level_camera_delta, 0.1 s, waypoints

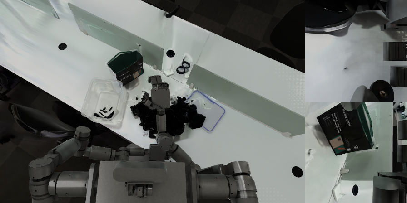R -1 979 452, -43 68 59, -48 38 -79, 55, tips -59 -59 141, -73 -122 139, -49 -141 138, -6 -90 63. L 80 1326 141, -7 97 25, 93 -3 38, 24, tips -56 90 120, -60 124 119, -31 134 120, -11 105 32. Camera 1348, 1 94 35, 100 -1 0

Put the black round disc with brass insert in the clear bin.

R500500500500500500502t501499499i500500500m500500500r500500501 L500500500500500499499t500499501i500501500m500500500r500500500
